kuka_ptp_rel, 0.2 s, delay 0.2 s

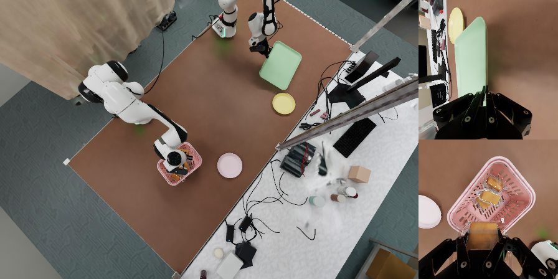R joints -13 1 6 -127 3 121 49, 494 -564 214, -13 7 -99, -83 -56 7, 70. L joints -2 2 -1 -153 140 166 -62, 436 503 97, 57 12 -81, -79 -17 -59, 5. Camera 724 -554 1405, -14 16 -98, 75 66 0

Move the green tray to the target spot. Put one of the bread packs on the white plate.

R: PTP_REL {A1 0.64, A2 1.29, A3 1.08, A4 1.19, A5 -1.48, A6 1.83, A7 0.99}
R: GRIP(29.7)
L: PTP_REL {A1 -0.89, A2 0.86, A3 -1.23, A4 0.88, A5 -4.27, A6 -0.63, A7 2.58}
L: GRIP(0.0)
